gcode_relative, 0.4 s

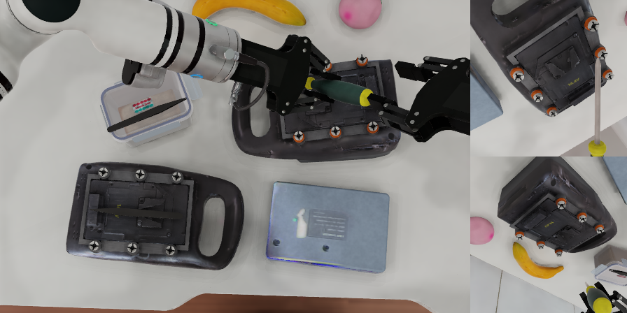R 359 -117 276, 49 60 -63, -77 64 1, 42. L 389 -50 212, 1 -79 -61, 87 -29 40, 20. Camera 139 9 800, 27 7 -96, 2 -100 -7

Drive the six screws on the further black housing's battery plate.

T1 G91 G1 X-0.4 Y2.9 Z0.8 A0.0 B0.0 C0.0 S42.1
T2 G91 G1 X8.1 Y1.7 Z5.1 A-2.1 B-0.4 C0.4 S0.0
